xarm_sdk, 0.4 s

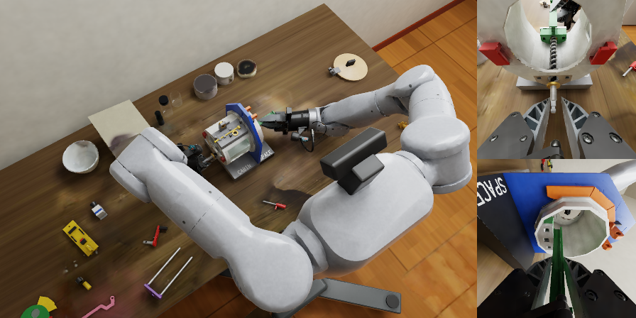R 429 -117 100, 55 84 -2, 0 2 100, 16. L 419 108 68, 3 -65 -76, -100 -3 -2, 18. Camera -34 286 1134, 35 -23 -91, -56 -83 0
right.set_servo_cartesian([429.3, -116.8, 99.7, 90.9, 0.5, 146.8])
right.set_gripper_position(163)
left.set_servo_cartesian([418.9, 108.4, 67.8, -178.4, -40.2, -89.6])
left.set_gripper_position(182)

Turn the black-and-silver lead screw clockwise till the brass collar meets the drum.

right.set_servo_cartesian([429.3, -116.1, 99.4, 91.0, 0.5, 146.9])
right.set_gripper_position(0)
left.set_servo_cartesian([423.3, 104.4, 81.6, -191.0, -42.4, -80.5])
left.set_gripper_position(0)
